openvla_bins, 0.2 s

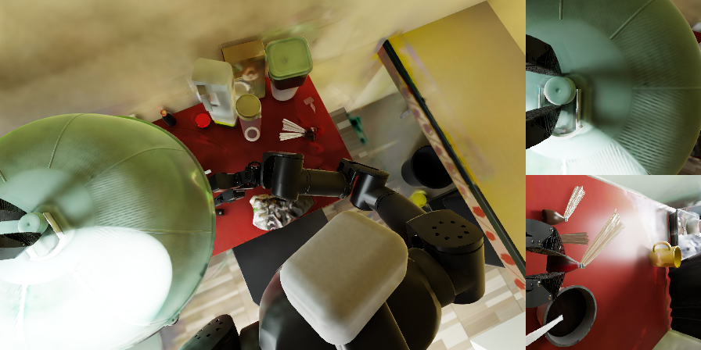R -203 82 862, -77 32 55, -26 -95 18, 20. L -382 83 403, 3 17 98, 66 74 -15, 37. Camera 958, 0 -19 -98

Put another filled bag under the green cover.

128 130 139 128 128 128 0 128 128 128 128 128 128 0
